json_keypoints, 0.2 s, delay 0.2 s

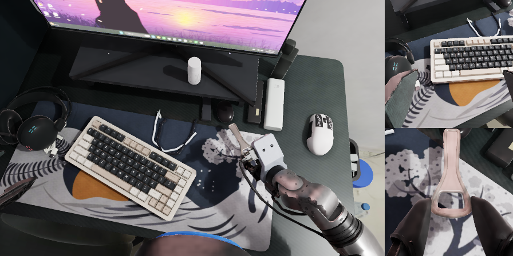R 279 -120 49, 63 41 -66, 55 -84 1, 38. L 163 338 225, 71 -42 -57, -49 -87 3, 82. Camera 90 11 670, 37 3 -93, 8 -100 0
{"right": {"points": [202.8, -168.4, 128.2, 263.0, -95.5, 48.9, 294.5, -143.6, 49.5]}, "left": {"points": [78.5, 388.8, 293.1, 138.4, 294.1, 226.6, 188.6, 382.6, 223.6]}}

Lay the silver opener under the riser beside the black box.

{"right": {"points": [200.5, -171.1, 130.4, 269.8, -115.4, 49.2, 280.6, -132.5, 49.1]}, "left": {"points": [78.6, 388.8, 293.2, 138.4, 294.0, 226.6, 188.6, 382.5, 223.7]}}
